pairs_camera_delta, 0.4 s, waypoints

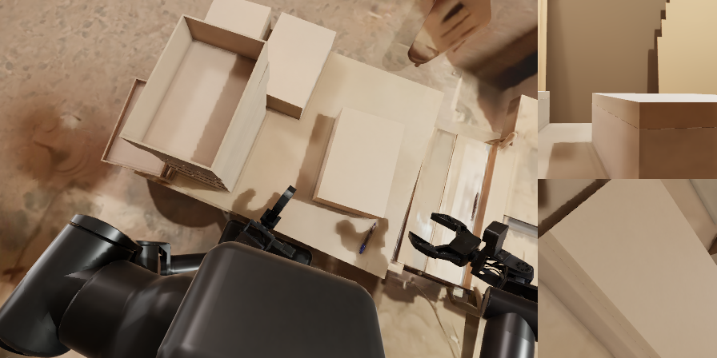R 459 135 779, -51 -41 76, 83 -46 31, 103. L 87 27 853, 60 -79 16, 0 20 98, 103. Camera 951, 0 -19 -98

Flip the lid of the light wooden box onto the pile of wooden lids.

R: position x=-15 y=-24 z=+61 rotation rx=+7.6 ry=+1.5 rz=-15.4 | L: position x=+0 y=+0 z=+0 rotation rx=+0.1 ry=+0.0 rz=+0.0
